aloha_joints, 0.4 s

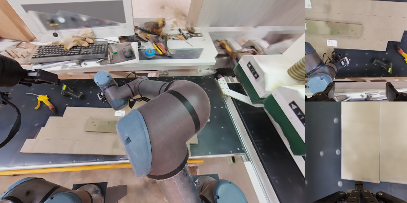R joints 122 -50 90 -146 -102 -54, 591 174 23, 34 -3 -94, -94 9 -34, 0. L joints 71 -126 112 -103 -82 -14, 377 328 420, 47 -2 -88, 4 100 0, 88. Camera 74 -8 762, 52 -5 -85, -6 -100 2
[1.240, -2.192, 1.963, -1.799, -1.438, -0.253, 1.00, 2.123, -0.865, 1.570, -2.548, -1.787, -0.935, 0.00]

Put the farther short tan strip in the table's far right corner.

[1.240, -2.192, 1.963, -1.799, -1.438, -0.253, 1.00, 2.081, -0.909, 1.655, -2.601, -1.774, -0.977, 0.00]
